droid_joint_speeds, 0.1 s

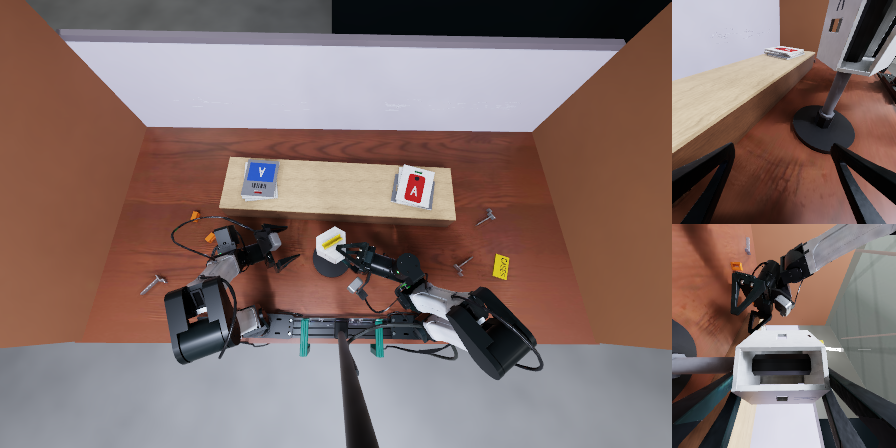R joints 35 80 7 73 -37 -91, 199 11 175, 30 95 0, -1 0 100, 74. L joints 22 84 24 -12 71 70, 248 172 90, 42 -86 -30, -90 -44 0, 98. Camera 23 32 896, 34 -1 -94, 1 -100 1

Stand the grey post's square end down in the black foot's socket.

[0.00, 0.01, -0.02, 0.06, 0.01, 0.02, 0.44, 0.00, 0.00, 0.00, 0.00, 0.00, 0.00, 0.01]
